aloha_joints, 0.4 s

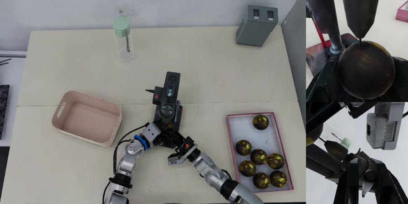R joints -36 -39 57 -1 -85 18 -13, 346 4 131, 68 73 11, -56 42 72, 15. L joints -32 15 -12 19 -10 14 -32, 387 7 46, 63 -74 -25, -76 -65 1, 56. Camera 55 58 1079, 39 0 -92, 3 -100 1
[-0.555, 0.261, -0.216, 0.335, -0.168, 0.247, -0.561, 0.69, -0.631, -0.683, 0.990, -0.010, -1.482, 0.312, -0.231, 0.19]

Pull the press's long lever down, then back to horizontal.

[-0.555, 0.261, -0.216, 0.335, -0.168, 0.247, -0.561, 0.61, -0.652, -0.611, 1.015, 0.191, -1.565, 0.362, -0.356, 0.18]
